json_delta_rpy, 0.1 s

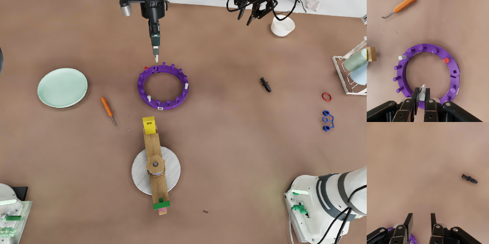R 538 -259 293, 13 -10 -99, -64 -77 0, 32. L 509 32 164, -33 -4 -94, 93 12 -34, 13. Camera -3 7 706, 38 -11 -92, -4 -99 10

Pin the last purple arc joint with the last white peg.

{"right": {"position": {"x": 1.9, "y": -13.3, "z": -5.4}, "rotation": {"roll": 0.7, "pitch": 0.5, "yaw": -7.3}}, "left": {"position": {"x": 4.6, "y": 0.4, "z": -11.3}, "rotation": {"roll": -0.6, "pitch": -3.3, "yaw": -5.5}, "grip": 0.00}}
